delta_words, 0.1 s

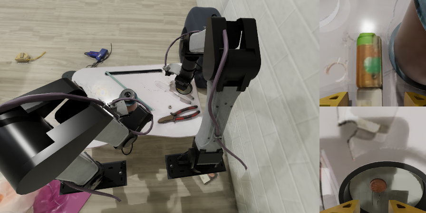R 152 628 398, 2 100 -7, 47 5 88, 22. L -118 629 228, -28 75 60, 90 0 43, 44. Camera 650, 6 91 41, 100 -7 0

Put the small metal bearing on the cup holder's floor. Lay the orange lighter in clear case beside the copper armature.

R left 9 up 43 tipaway 4 cw 2 tipleft 1 close 1 L left 3 down 5 near 4 tipnear 2 open 1
